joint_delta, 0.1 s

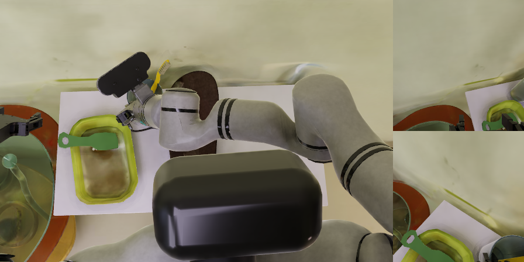R joints 74 129 -144 -46 -142 -45 230, 367 130 116, 37 31 -87, 56 -83 -5, 5. L joints 1 -119 57 117 142 97 -149, 325 324 234, 54 -15 -83, -25 -97 1, 64. Camera 5 27 1127, 28 -2 -96, -9 -100 0

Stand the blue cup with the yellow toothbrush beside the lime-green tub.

R582501346574635602564495
